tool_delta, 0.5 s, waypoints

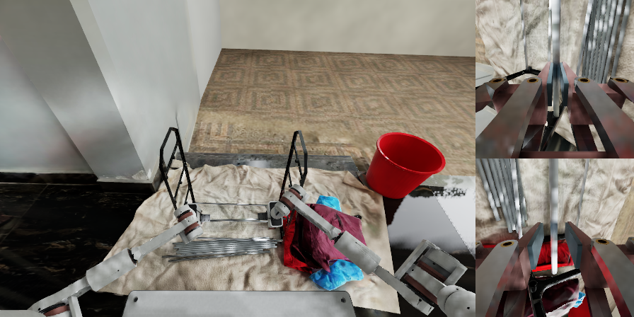R 130 858 496, 0 91 42, -5 -42 90, 28. L -159 851 482, 0 91 42, 3 42 -91, 8. Base. Camera 1029, 0 71 71, 100 0 0

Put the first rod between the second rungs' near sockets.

R499499511500500500501 L500500500500500500492 B500500500
